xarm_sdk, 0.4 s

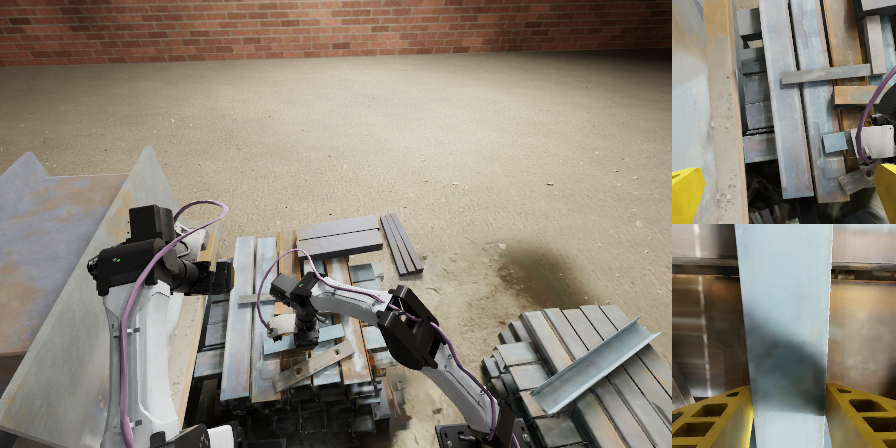R 273 135 16, -4 15 -99, 99 16 -2, 39. L 275 324 318, 49 0 -87, -2 -100 -1, 94. Camera -110 63 858, 70 -4 -71, -7 -100 -1
right.set_servo_cartesian([272.9, 134.6, 16.3, -179.0, -9.2, 99.3])
right.set_gripper_position(350)
left.set_servo_cartesian([274.9, 323.7, 317.5, -179.3, -29.3, -1.3])
left.set_gripper_position(850)

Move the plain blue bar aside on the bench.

right.set_servo_cartesian([258.5, 128.3, 82.1, -179.8, -9.5, 102.2])
right.set_gripper_position(0)
